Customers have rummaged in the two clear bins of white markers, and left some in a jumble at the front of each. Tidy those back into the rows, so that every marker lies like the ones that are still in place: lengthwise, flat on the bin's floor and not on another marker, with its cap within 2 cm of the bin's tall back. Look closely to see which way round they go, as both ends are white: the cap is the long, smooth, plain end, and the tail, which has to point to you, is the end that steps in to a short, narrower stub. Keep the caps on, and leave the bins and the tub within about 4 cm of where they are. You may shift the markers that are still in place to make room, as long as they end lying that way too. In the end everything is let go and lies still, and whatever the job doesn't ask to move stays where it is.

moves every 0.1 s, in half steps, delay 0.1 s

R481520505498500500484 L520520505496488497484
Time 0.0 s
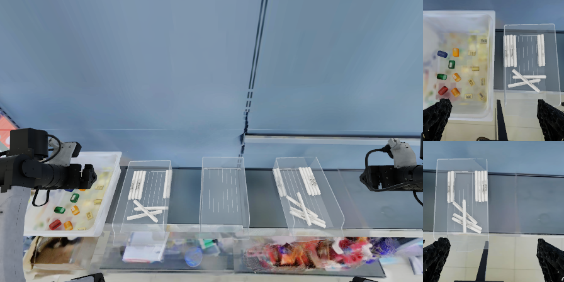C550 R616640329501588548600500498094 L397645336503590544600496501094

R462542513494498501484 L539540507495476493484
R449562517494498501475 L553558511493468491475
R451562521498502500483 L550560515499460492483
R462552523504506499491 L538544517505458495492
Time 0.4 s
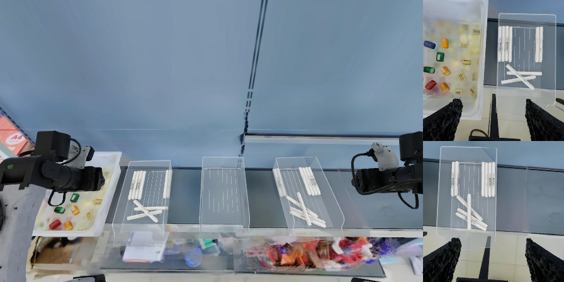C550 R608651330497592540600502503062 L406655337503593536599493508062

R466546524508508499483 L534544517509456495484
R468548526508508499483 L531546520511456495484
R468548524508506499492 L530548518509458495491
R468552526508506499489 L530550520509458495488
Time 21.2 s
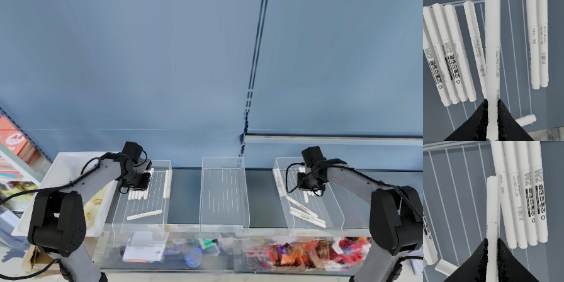C550 R592710361508596525599496484012 L428706361513598513599488489012

R491482567521478507500 L511534524513480508500
R492482561521480507490 L512534516513482506490
R492482559521482507490 L512532516513482506490
R492482557521482507504 L510530516513484506504
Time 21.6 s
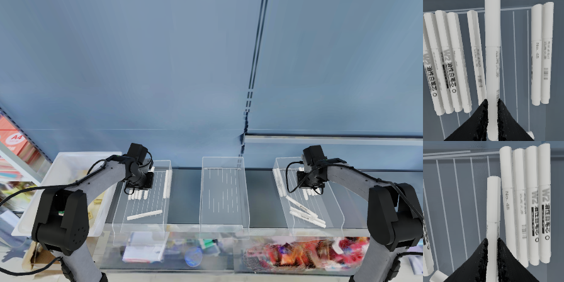C550 R592711365504596528600498493012 L429709363510598519599491496012

R490484557521482507500 L512528518513484508500
R493484552519484507500 L510526516513486506490
R492482545517488506490 L506524513509488505490
R493480539515492506490 L503520508507492505504
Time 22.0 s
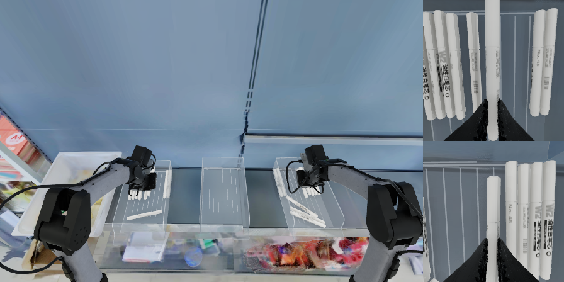C550 R592712367501595531600500499012 L431711364507597522600492502012

R491478537514494504504 L501514510507494505500
R493480535514496504500 L503514508508496503490
R493480535514496504500 L503514506506498503490
R493478533514498504490 L503514505506498503504
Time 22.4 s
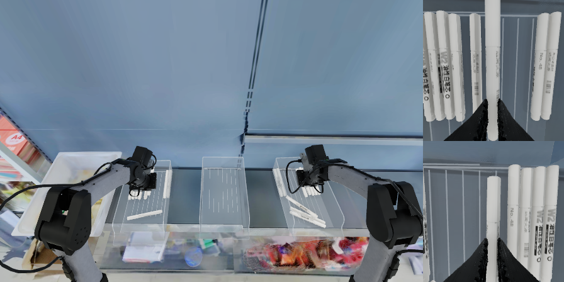C550 R592712369499594533600500502012 L430712365506597524600493504012

R496480528512498504490 L504512503
R498486516506500501504 L502508502504498503490
R499494506 L499504504
L499500504500500500504
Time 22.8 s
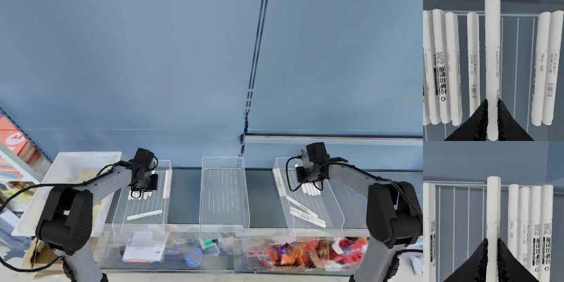C550 R591710372498593537600502503012 L431713365505597526600494505012

R500502498500500500490
R501502496 L500500500500500500490
R501504496498500500504
R501502496 L500496500500500500504
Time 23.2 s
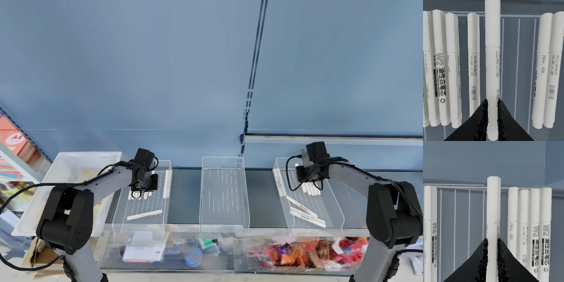C550 R591710373497593538600502503012 L431714366504597526600494505012

R501502496
R501502496498500500490 L500496500500500500490
R501502496
R501502496498500500504 L500496500500500500504
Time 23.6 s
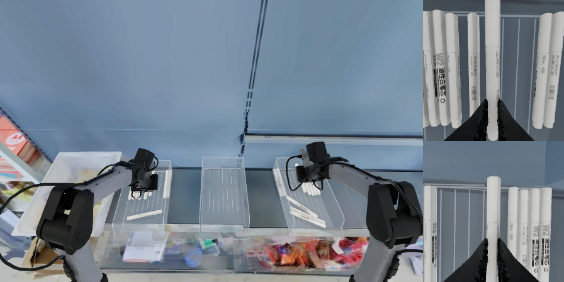C550 R591710373497593538600502503012 L431714366504597526600494505012

R501502496
R501502496 L500496500500500500490
R501502496500500500490
R501502496 L500496500500500500504
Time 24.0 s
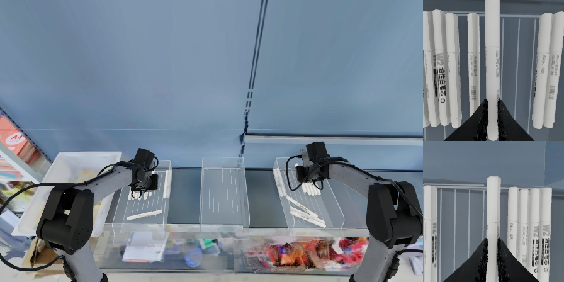C550 R591710373497593538600502503012 L431714366504597526600494505012

R501502496498500500504
R501502496 L500496500500500500490
R501502496
R501516492496500499490 L499510496496502501504
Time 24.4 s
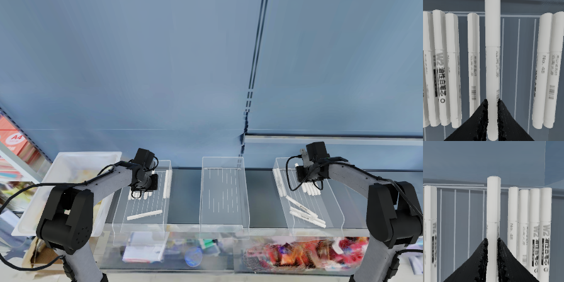C550 R591710373497593538600502503012 L431714366504597526600494505012

R503528490492500499490 L499522492492502503500
R504536488490500499504 L499530490490502503490
R506542487488500498500 L498538488487502504490
R506532489490500499500 L500532488490502503504
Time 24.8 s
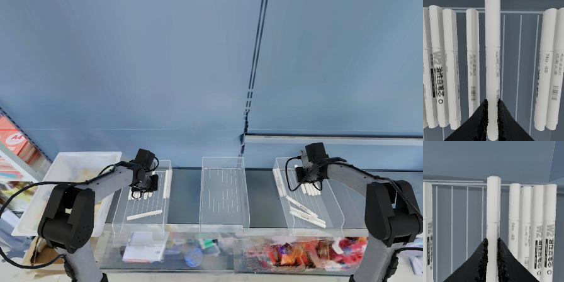C550 R591713372498594535600501503012 L431717365504597523600495505012

R505522491494500499490 L499522490492504503500
R503514492 L499514492494502501490
R503510492496500499504 L499514492494502501490
R503510494 L501514494496502501504
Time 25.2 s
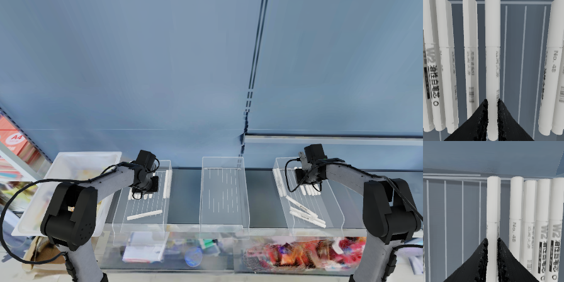C550 R592715371498594533600501502012 L431718365503597522600496505012

R503510494 L501514494496504501500
R503510494496500499514 L501514492494504501514
R503508494496500499508 L501514492494502501508
R501506494 L501512494
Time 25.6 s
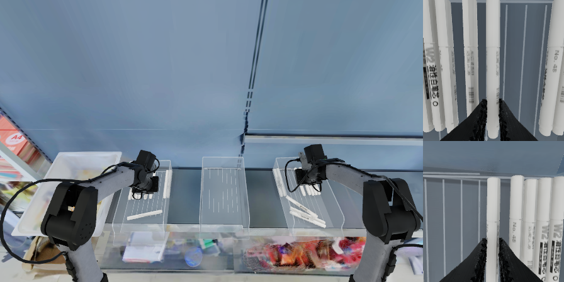C550 R592715371498594533600501502019 L431718364503598522600496505019

R501504496 L501506496
R501502496
R499502496
R501502496
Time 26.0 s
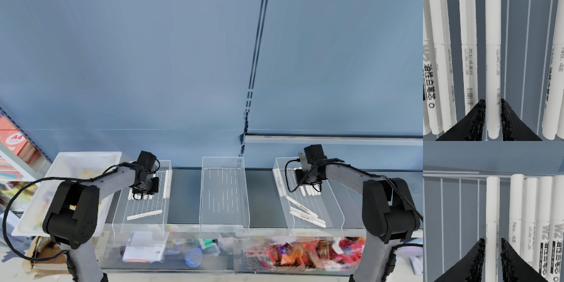C550 R592716371498595532600501502020 L430720364503598520600496505020

R500472502506500501500 L503470506508502497500
R499444510514500502500 L506442515517502496500
R494440499512488502500 L504426488510488501500
R492438487510474501500 L501414464505474507500
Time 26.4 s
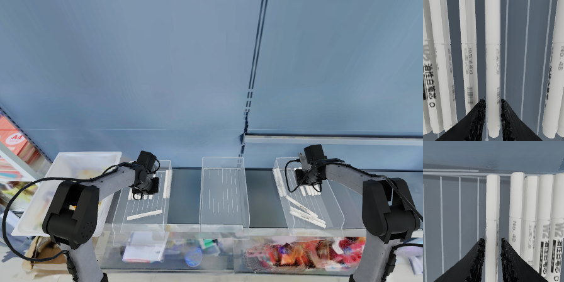C550 R592715371498595532600501503020 L431719364503598521600496504020

R488440468508462501500 L495424435498462512500
R486452452506456501500 L485446415494452517500
R487462460504466501500 L477468432492460515500
R485466462504466503500 L474482454500430502500
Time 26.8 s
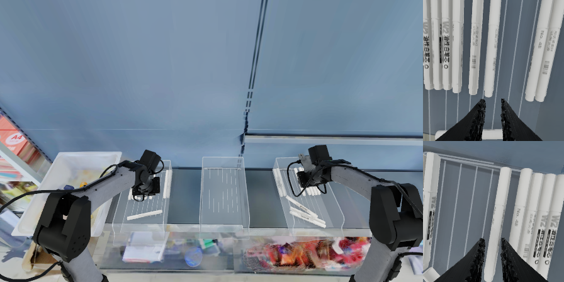C550 R592711366493595532598501518020 L433710356496598519599501515020

R483466459506462503500 L473488474510400489500
R481468447506456503506 L478488485517374480521
R480464443508452503506 L481488489522360475521
R479466445509452505500 L481488489522354473511
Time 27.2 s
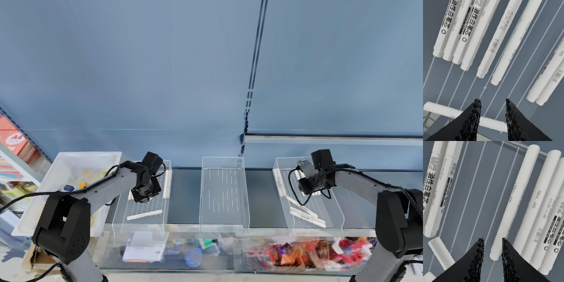C550 R591711358487595528593502536023 L431709354493598518584496555035

R479470445509450505500 L481488489522350473500
R481474451509454505500 L480490469516380486500
R479476459509460505500 L481494451508412499500
R482478467509468505500 L478496440503440508500
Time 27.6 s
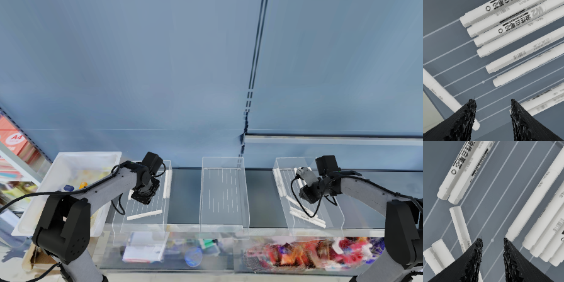C550 R590710350480595525583503555025 L430709353492597521536483592040

R485478474509474505500 L476498438498456512500
R487478480509476505500 L473500446498464512500
R490476484509480505500 L472502454498470514500
R489476488509482505500 L473502458498474514500
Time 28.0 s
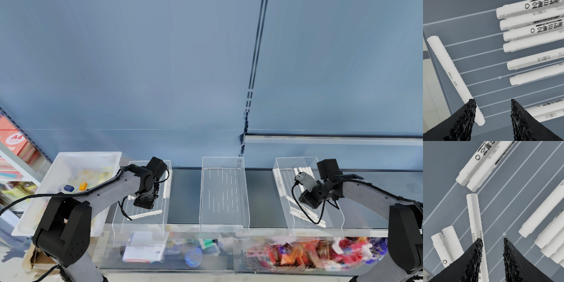C550 R589711346476594523575503566025 L430710347485597518518485597040

R491476489509482507500 L475502462498476514500
R489478488509484507500 L473506462496478514500
R489478488509484507500 L471510460496480516500
R489478488509486505500 L471512460494482515500
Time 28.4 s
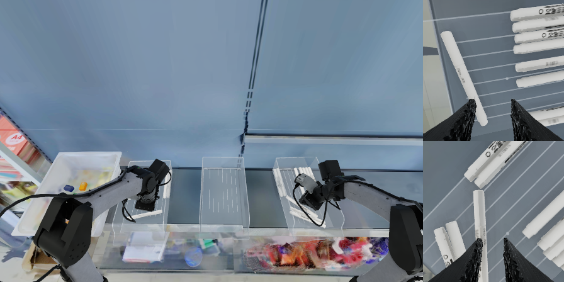C550 R589711344474594522570503571025 L429710345482597517510484598040

R491476495509490505500 L473512462494486513500
R492474497507494505500 L474508468494490511500
R494474499507496505500 L474508470492492511500
R494474499507498505500 L474508472492494511500
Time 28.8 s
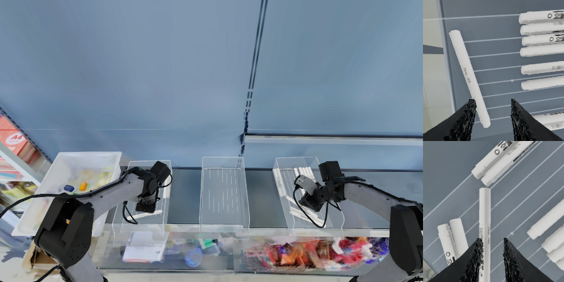C550 R589711343472594521567503574025 L429711344479596517506484599040

R492474499507498505500 L474508472492494511500
R494478497506498503500 L475508474494494511500
R496490497 L479506477495496509500
R497500494 L486502486497496506500
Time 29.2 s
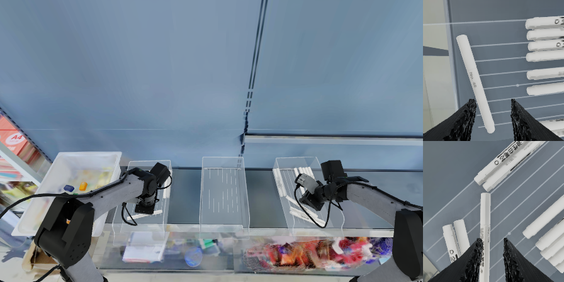C550 R589708344471592524567501575025 L427712341476596514504486599040

R499504494 L493498493
R499504496 L496496497
hold
hold
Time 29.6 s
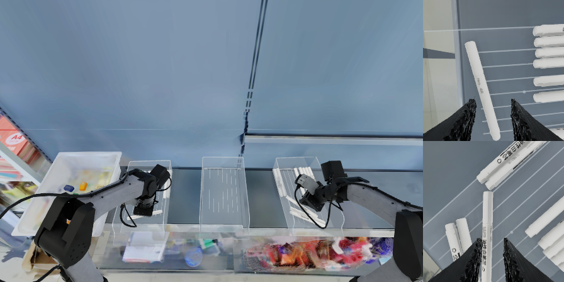C550 R589708343471593524566502575025 L425712340474596513503488599040

L502496502
L502496502
L502496502
L502496502
L502496502
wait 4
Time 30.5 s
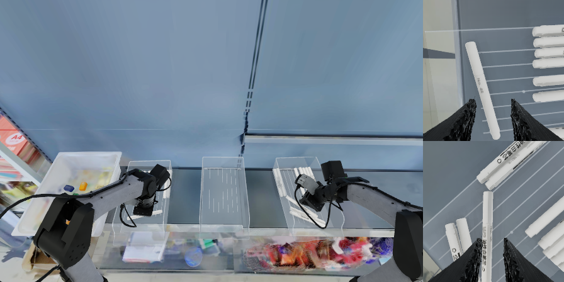C550 R589708343471593523566502575025 L425712340474596513503487599040

hold
R501512496496500499500 L499512496496500501500
R501522492492500501500 L497524494491500505500
R501530490490500501500 L495530491489500505500
R500534488488500500500 L495536489487500506500
R498536488486500500500 L495538489485500506500
R498536488486500500500 L494540487485500508500
R499534490488500500500 L495538489487500506500
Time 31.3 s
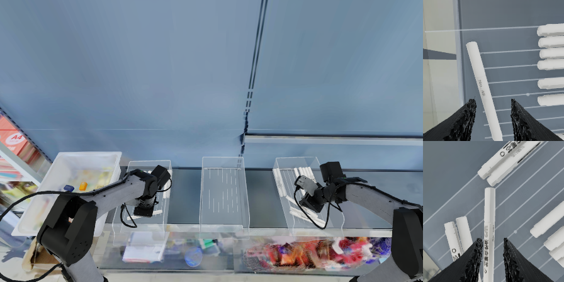C550 R589711342471593521566504575025 L425714339473596511503490599040

R499532492488500500500 L495536489487500506500
R499532492488500500500 L495536489487500506500
R499528494490500501500 L495532489489500507500
R499520496492500501500 L497526492489500505500
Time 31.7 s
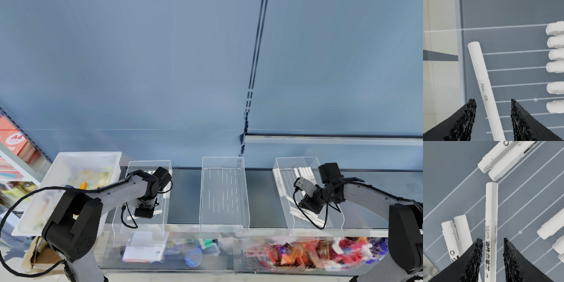C550 R589714341471594517566507574025 L425717338471595507504494600040

R498516498 L497522494492500503500
R498514498 L497522494492500503500
R498514498 L497520494492500503500
R496514497 L499520494492502503500
R496512497 L499516496494502503500
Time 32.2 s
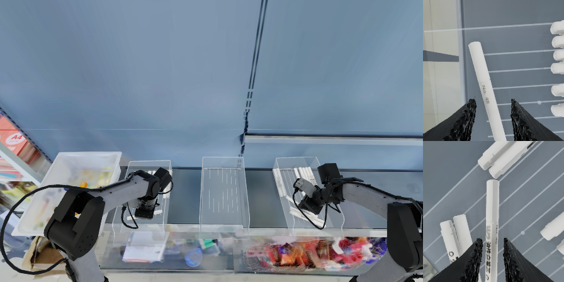C550 R589715341471594516566508574025 L424718338470595506504495600040

R498504502 L500508498
hold
R499498504
R499496504
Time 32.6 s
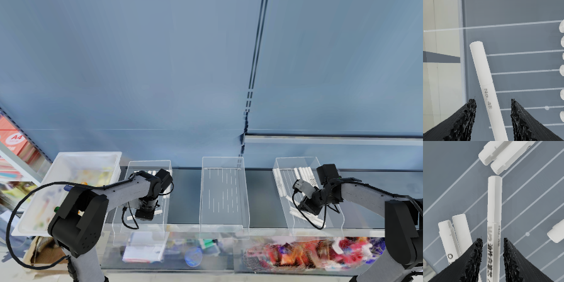C550 R589716340471595514566510574025 L424720337469595503504498600040

R499496504
R499496504
R499496504
hold
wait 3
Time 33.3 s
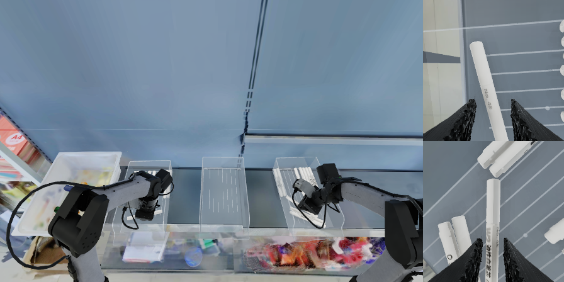C550 R589716341471594515566509574025 L424720337469595503504498600040

R500500500500500500482 L502500502500500500467
R500500500502500500482 L502500502500500500467
R500500500502500500491 L502498502502500500484
L502498502502500500495
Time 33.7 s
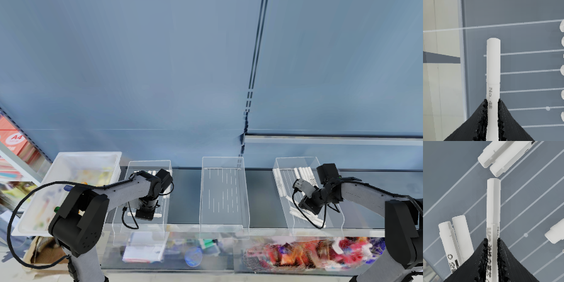C550 R589716341471594514566509574012 L424720337469595503504498600012

L502498502502500498495
hold
R499472510512500500490 L505470511511498493490
R500444518522500501490 L509442519522498489490
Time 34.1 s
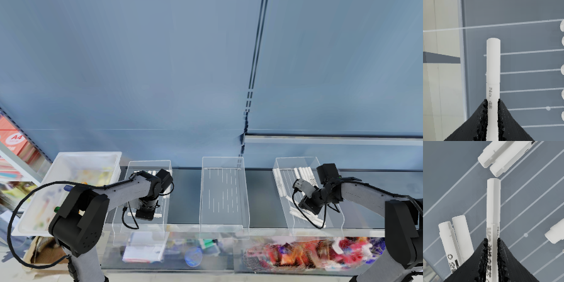C550 R589716341471594514566509574012 L424720337469595503504498600012

R501438524518512498504 L510424542525510481504
R502440529514524498500 L510414562525522477500
R503462523506522497500 L507436553517522482490
R506468533503528494500 L501456563515526482490
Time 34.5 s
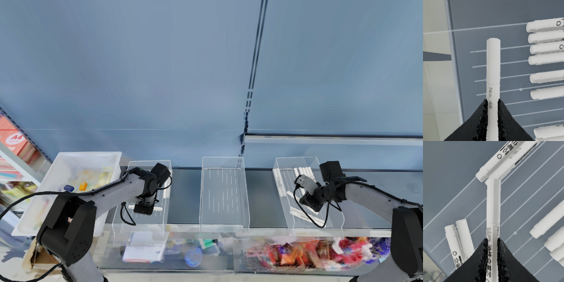C550 R588710343470593521570506572012 L426711343476596514510488599012

R508466544503532492490 L504468573515532480504
R509470538503528492504 L507472570517528480500
R511482540499532492500 L512474560510556489490
R513494540497538492500 L515480540500584500490
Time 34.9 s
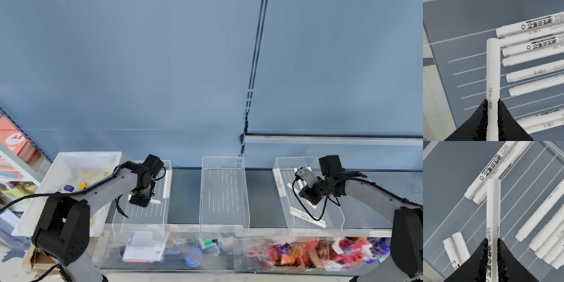C550 R587705348473593526577505563012 L425708349482597517523487597012

R512498548495542491490 L514482532493608509504
R513498554497544492490 L510484532492618513490
R514500556499546492504 L508484531490624515500
R514502556501548492500 L508484529490628517504
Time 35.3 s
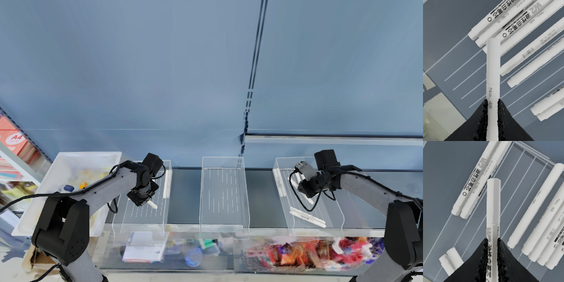C550 R586705355478593528587505549012 L427708350485598515566498575012

R515506555501548492500 L512486560503606505500
R514508558503546492490 L516486591515582492490
R514504548505536493504 L516486591520550487490
R514504542507532493500 L525498598524536485504
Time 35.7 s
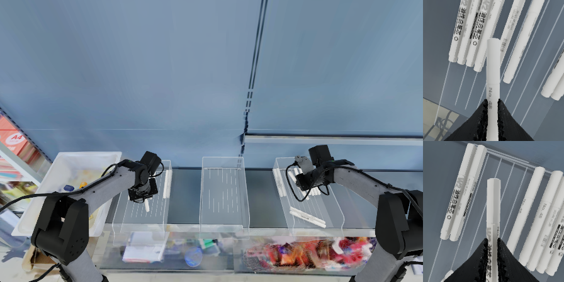C550 R586707362485594529595506529012 L428707355489598517595505532012

R511502540509528493500 L534510593522530485500
R510502544511526493490 L534514593523526483490
R508502546511524493490 L530508591525520483490
R508498544513520494504 L525500584525516483504
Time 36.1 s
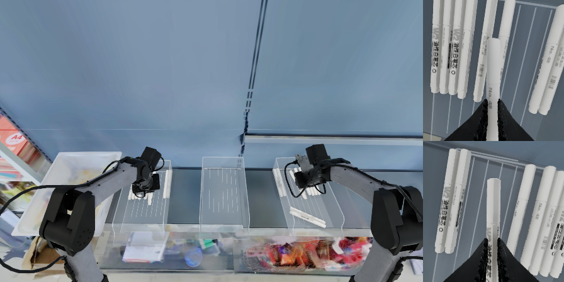C550 R586709364488595529598506519012 L431711362494598520598502519012

R508496542513520492500 L526498574527514483500
R509496540513520492500 L525498566527514483490
R507496539513518492490 L524500560525514483490
R509496538515518494490 L521504551522512485504
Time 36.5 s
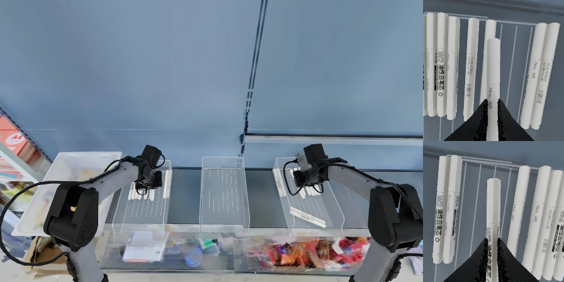C550 R586710366491595530599506512012 L434711368499596526599498512012

R509496536515518494504 L518512545520512487500
R509496536515518494500 L517514539518512486490
R508498531513516492500 L513516536516510486490
R508500529511512491490 L510512532516506488504
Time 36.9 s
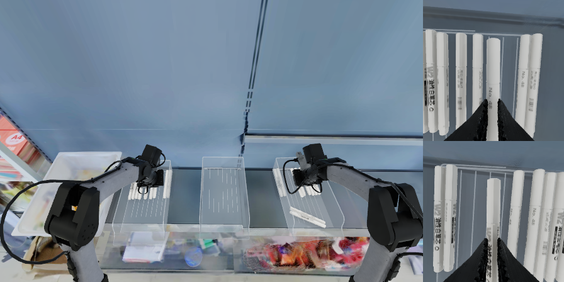C550 R586709367492594532600506507012 L436712371503595530600495506012

R508498527511510491490 L508508529514504490500
R509498525511508493504 L506504527514502490490
R508494527511506493500 L506502527512502489490
R509496525511506493500 L505504525512500489504
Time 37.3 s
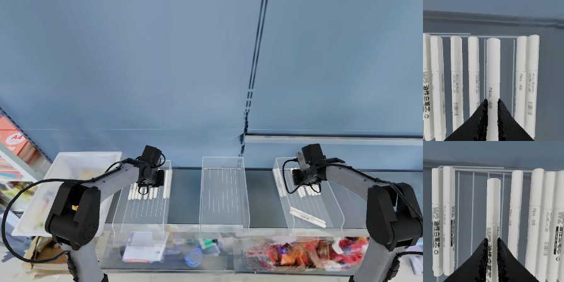C550 R586710368493594533600506504012 L437713371504595531600494504012

R507496521509504493490 L505504523511500491500
R504496517507504495490 L503502523509500491490
R501494510505502497504 L505498521509500493490
R499496508 L505496519509500495504
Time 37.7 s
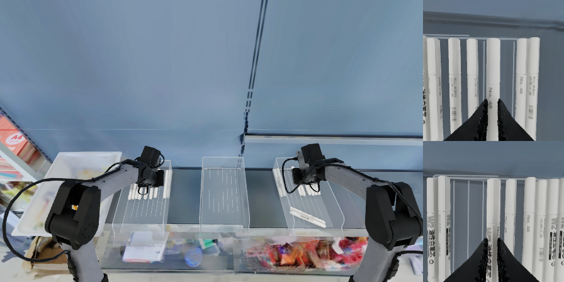C550 R587710370497593536600503502012 L437714373507594532600492504012

R499496504 L504496513506500497500
R500498502500500500490 L503498505504500499490
hold
R500502498498500500504 L500498498500500500504
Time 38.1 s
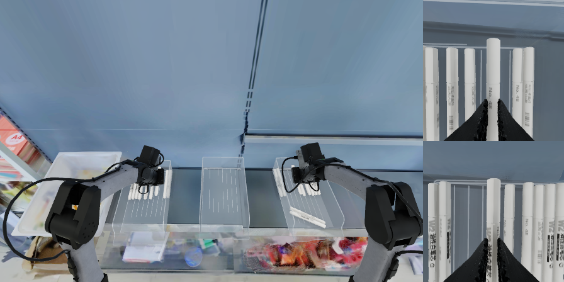C550 R587710371497593537600502502012 L437714375509593536599489504012

hold
R501502496 L500496500500500500490
R501500496498500502490 L500496500
R501500496 L500496500500500500504
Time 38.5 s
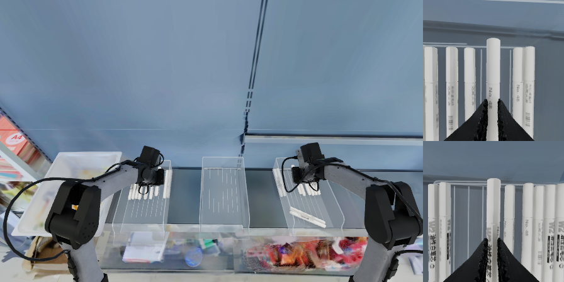C550 R587710371497593537600502502012 L437714375509593536599489504012

R501500496498500500504
R501502496 L500496500500500500490
R501502494
R501502494498500500490 L500496500500500500504
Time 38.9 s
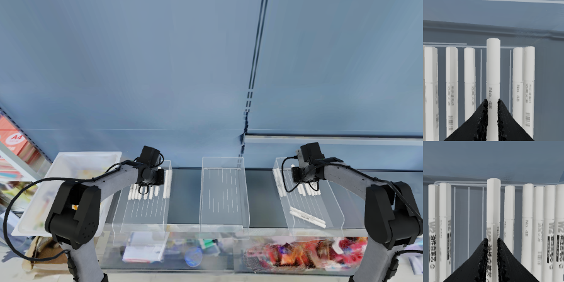C550 R587710371497593537600502502012 L437714375509593536599489504012

R501502496
R501502496498500500504 L500496500500500500490
R501502496
R501502496 L500496500500500500504
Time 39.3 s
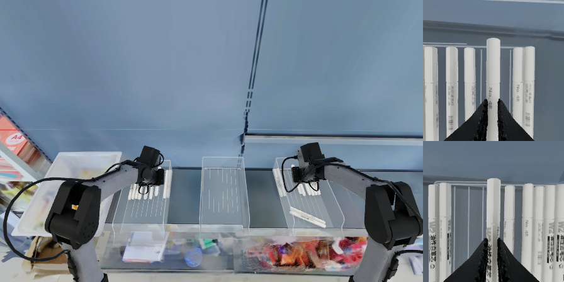C550 R587710371497593537600502502012 L437714375509593536599489504012

R501502496500500500490
L500496500500500500490
R500500498500500500504
R500514498496500499500 L497510495496500501504
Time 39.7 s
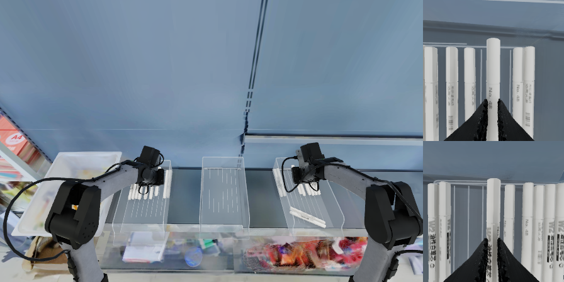C550 R587710371498593537600502502012 L437714375509593536599489504012

R500528498494500499500 L495522493492500503500
R500534498492500499490 L493530491491500505490
R500534500492500499490 L491538491489500505490
R499522504496500499504 L493536491489500505490
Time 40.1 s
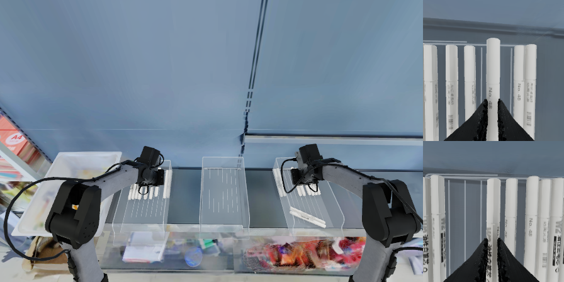C550 R587713370498594534600501502012 L437715374508594534599490504012

R499510508 L493532493491500505490
R499502508 L493524495494500503490
R499500508500500502490 L493518495494500503490
R499498508 L495518495
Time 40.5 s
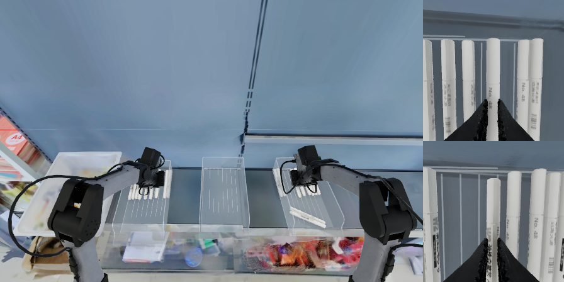C550 R587716370498595532600501502012 L437717373508594532600491504012

R497500508500500502504 L495518495
R499502504500500502514 L494518497495500503514
R500504500500500502508 L494514497496500501508
L496506499498500502505
